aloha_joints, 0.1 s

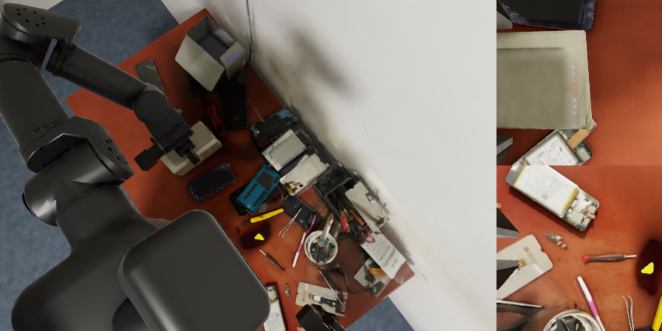R joints 58 -58 -16 -134 23 14 65, 168 -308 128, -4 28 -96, 99 16 0, 23. L joints -3 87 -55 -129 -64 -25 -49, 151 319 90, 1 0 -100, -5 100 0, 100. Camera 187 28 1048, 10 13 -99, 81 -59 0
[-0.049, 1.513, -0.966, -2.259, -1.125, -0.430, -0.851, 0.94, 1.014, -1.010, -0.285, -2.342, 0.410, 0.251, 1.140, 0.22]

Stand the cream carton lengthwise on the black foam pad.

[-0.048, 1.497, -0.968, -2.244, -1.130, -0.434, -0.848, 0.91, 1.014, -1.010, -0.285, -2.342, 0.410, 0.251, 1.140, 0.23]
